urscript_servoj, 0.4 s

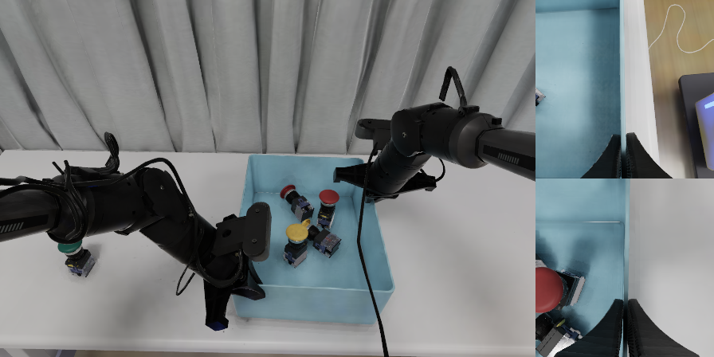R joints 13 118 -87 -4 42 18, 475 -204 102, 40 3 -92, -7 -100 -7, 3. L joints -31 108 -67 -44 45 91, 289 1 95, 0 -55 -83, -100 5 -4, 3. Camera 4 -11 556, 75 -1 -66, -1 -100 1
servoj([0.2192, 2.0512, -1.5209, -0.0622, 0.7380, 0.3189]) # right
rq_move(247) # right
servoj([-0.5396, 1.8822, -1.1676, -0.7678, 0.7893, 1.5908]) # left
rq_move(247) # left

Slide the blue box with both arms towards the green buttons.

servoj([0.2849, 2.0717, -1.5993, -0.1043, 0.7607, 0.3817]) # right
rq_move(255) # right
servoj([-0.4692, 1.8392, -1.1203, -0.7979, 0.8183, 1.6709]) # left
rq_move(255) # left
